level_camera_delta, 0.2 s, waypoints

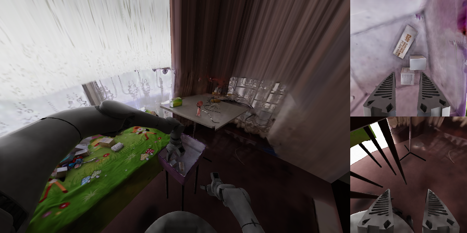R 252 855 390, 0 87 50, 100 1 0, 119. L -25 671 517, -9 99 13, -83 0 -56, 85. Base. Camera 598, -1 50 87, 100 1 0

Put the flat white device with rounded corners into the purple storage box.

R500500500 L500483497498497497501 B500500500
